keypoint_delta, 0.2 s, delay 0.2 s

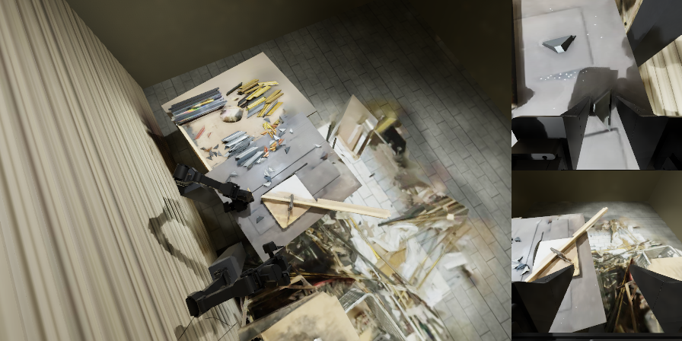R 142 1014 -163, 71 64 29, 39 -2 -92, 86. L -86 1280 76, 21 87 -44, -92 3 -39, 38. Camera 1340, 0 97 24, 100 0 0

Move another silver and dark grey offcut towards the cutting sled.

R500500500 L512458534522504508505505521
